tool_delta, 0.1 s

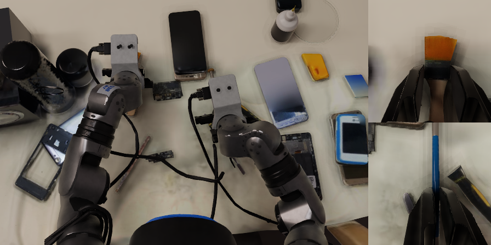R 73 933 209, -10 86 51, 98 -1 20, 6. L -111 937 298, -4 83 55, 100 2 3, 26. Camera 958, 0 98 19, 100 0 0

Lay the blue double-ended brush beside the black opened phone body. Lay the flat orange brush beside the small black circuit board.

R511497486501501500494 L511502486498501499493
